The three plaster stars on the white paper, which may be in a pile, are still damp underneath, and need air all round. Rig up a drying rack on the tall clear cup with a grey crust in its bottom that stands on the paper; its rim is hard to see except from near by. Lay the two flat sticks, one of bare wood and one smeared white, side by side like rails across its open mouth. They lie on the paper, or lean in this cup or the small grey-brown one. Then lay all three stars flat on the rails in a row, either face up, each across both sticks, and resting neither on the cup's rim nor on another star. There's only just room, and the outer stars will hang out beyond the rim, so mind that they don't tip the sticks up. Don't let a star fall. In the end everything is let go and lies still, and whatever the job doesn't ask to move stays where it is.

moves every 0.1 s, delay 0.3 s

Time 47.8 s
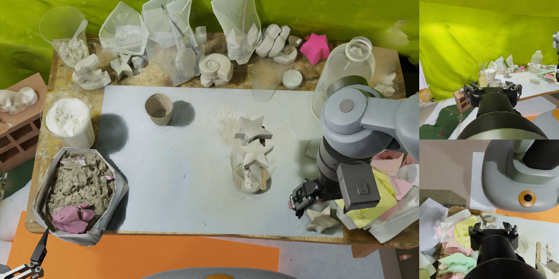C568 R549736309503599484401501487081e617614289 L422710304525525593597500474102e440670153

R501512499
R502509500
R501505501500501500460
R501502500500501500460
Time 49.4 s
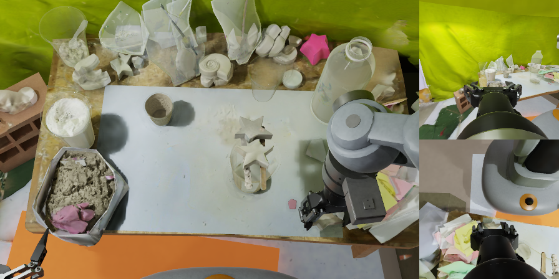C568 R550735305503599484401500487064e619614287 L422710304525525593597500474102e440670153

hold
R494486501500501500490
R486474503500502500490
R478461508501503500490
R475454509501503500490
R472452511502503500490e490480504
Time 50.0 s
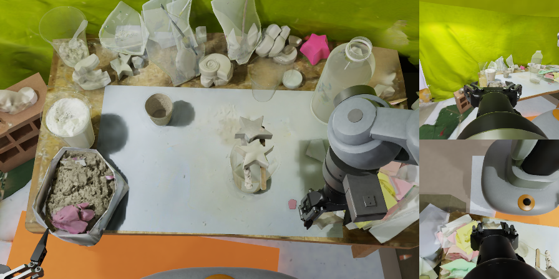C568 R548730305502598482401500489064e618611287 L422710304525525593597500474102e440670153

R471453511502504500490e488480505
R468465510502503501490
R469477512502503500490
R470483510501503500490
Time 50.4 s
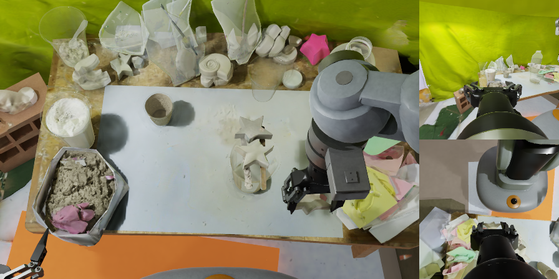C568 R539714307502598481400501495064e614604289 L422710304525525593597500474102e440670153

R469491510
R471497509501502500490
R475501507e474491513
R485501505e482490507
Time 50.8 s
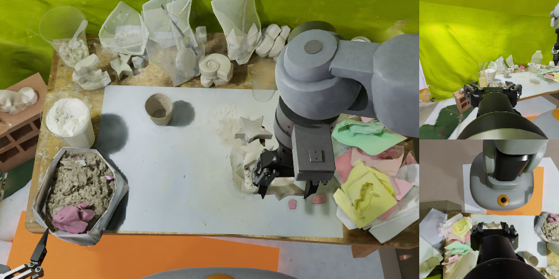C568 R525704311501599483400500499064e605598295 L422710304525525593597500474102e440670153

R495507504
R498512503
R499513501500501500490
R499511501
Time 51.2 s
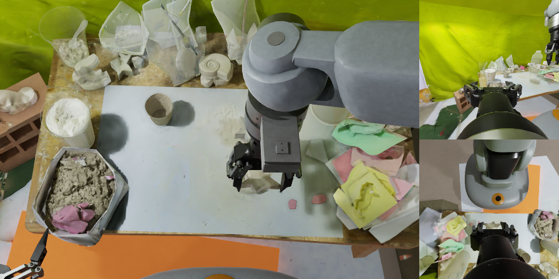C568 R518705313500599483400500500064e598596299 L422710304525525593597500474102e440670153

R499507501
R499506502
R500506503
R500507502
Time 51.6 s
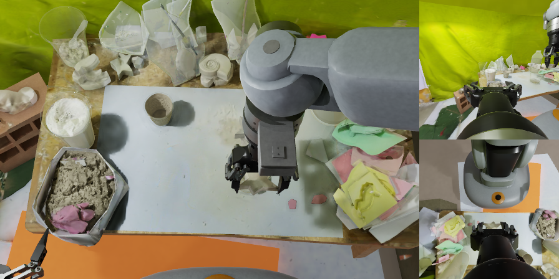C568 R518709313500599483400500500064e597598300 L422710304525525593597500474102e440670153

R500507502e496499502
R499507502e495499502
R500504503
R500502502
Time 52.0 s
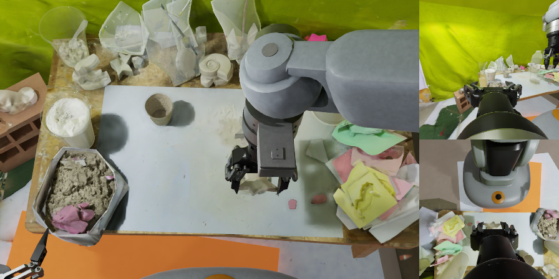C568 R518711313500599483400500500064e597599301 L422710304525525593597500474102e440670153

hold
hold
hold
R500501501500501500518
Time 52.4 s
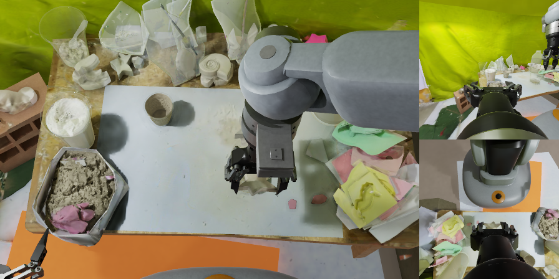C568 R518713314500599483400500501064e596599301 L422710304525525593597500474102e440670153

R500500501500501500518
R499500501500500500516
R499500500500500500505
hold
hold
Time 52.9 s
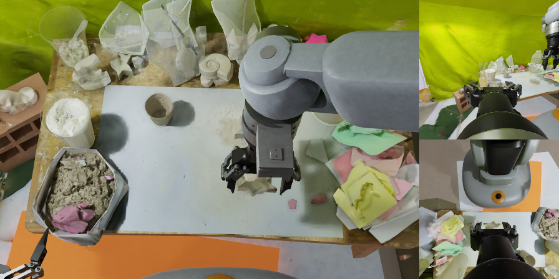C568 R518713314500599483400500501080e596599301 L422710304525525593597500474102e440670153

hold
R500486505
R500471509
R498464529
R498464543
R498465550
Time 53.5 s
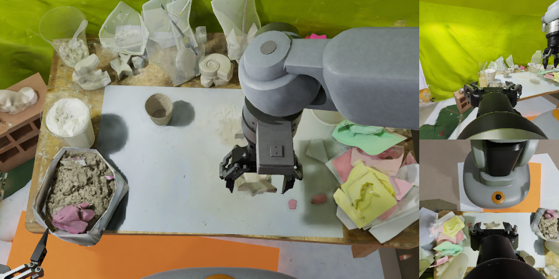C568 R518709314500598482400501501081e596597301 L422710304525525593597500474102e440670153

R498465550
R498465549
R498465549
R498479531
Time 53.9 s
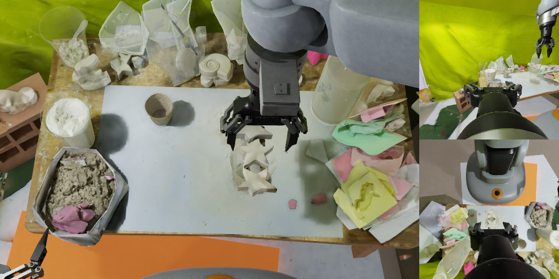C568 R518696329500598482400500500081e593592300 L422710304525525593597500474102e440670153

R499493513e493492499
Re497494499
R502499501
hold
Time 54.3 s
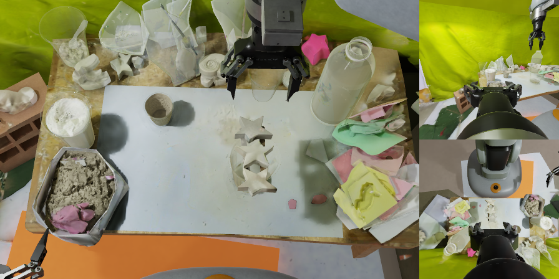C568 R518685343500599483400500501081e588589302 L422710304525525593597500474102e440670153

hold
hold
hold
hold
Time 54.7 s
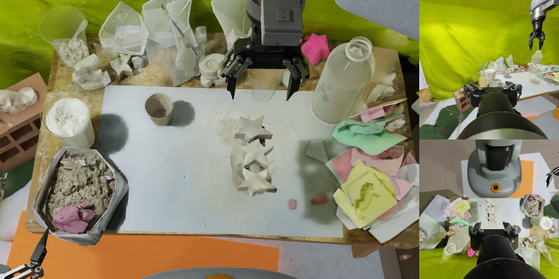C568 R518685343500599483400500501081e587588302 L422710304525525593597500474102e440670153

hold
hold
hold
hold
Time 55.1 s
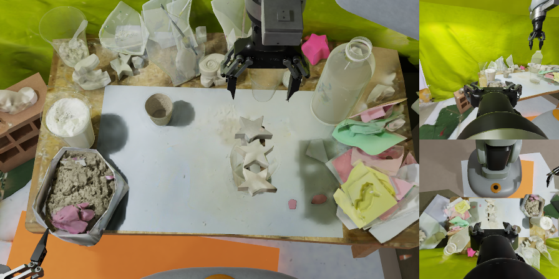C568 R518685343500599483400500501081e587588302 L422710304525525593597500474102e440670153

hold
hold
hold
hold
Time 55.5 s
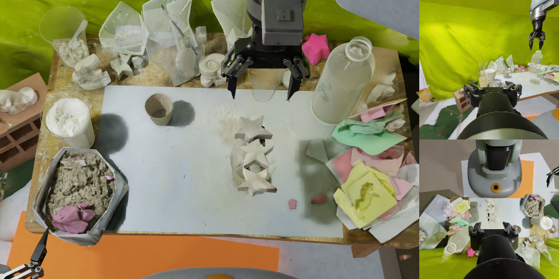C568 R518685343500599483400500501081e587588302 L422710304525525593597500474102e440670153

done
